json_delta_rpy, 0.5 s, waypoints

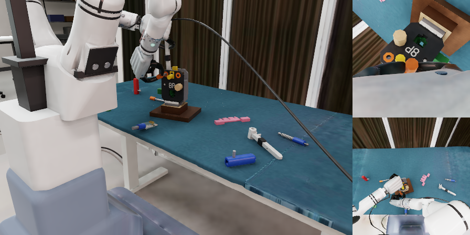R 379 57 171, 77 -17 -61, -33 72 -61, 15, tips -8 100 115, -25 114 146, -24 69 86, -40 74 73, -55 78 62. L 450 87 265, 68 16 -71, 27 -96 4, 13, tips -13 98 114, 3 114 148, 10 72 83, 28 75 80, 45 79 71. Camera -314 -648 377, 70 63 -35, 67 -74 0

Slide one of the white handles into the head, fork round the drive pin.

{"right": {"position": {"x": 15.3, "y": 5.4, "z": 0.3}, "rotation": {"roll": 0.1, "pitch": -0.3, "yaw": -0.1}, "grip": 0.00, "thumb": {"thumb_x": -0.4, "thumb_y": -0.6, "thumb_z": 1.4}, "index": {"index_x": 0.0, "index_y": 0.4, "index_z": 0.1}}, "left": {"position": {"x": 0.6, "y": 0.4, "z": 0.2}, "rotation": {"roll": 0.0, "pitch": 0.0, "yaw": -0.1}, "grip": 0.00, "thumb": {"thumb_x": 0.1, "thumb_y": -0.3, "thumb_z": 0.7}, "index": {"index_x": 0.0, "index_y": -0.7, "index_z": -0.3}}}
